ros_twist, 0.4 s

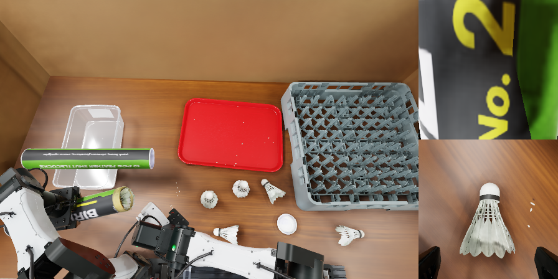R 128 188 92, 28 32 -91, 76 -65 0, 74. L 161 449 134, 0 -7 -100, 98 19 -2, 68. Camera 75 54 891, 41 0 -91, 3 -100 1

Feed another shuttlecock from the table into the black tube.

right_twist: {linear: {x: -0.001, y: 0.005, z: -0.082}, angular: {x: 0.00, y: 0.01, z: -0.09}}
right_gripper: {position: 0.065}
left_twist: {linear: {x: 0.000, y: 0.000, z: 0.000}, angular: {x: 0.00, y: 0.00, z: 0.00}}
left_gripper: {position: 0.027}
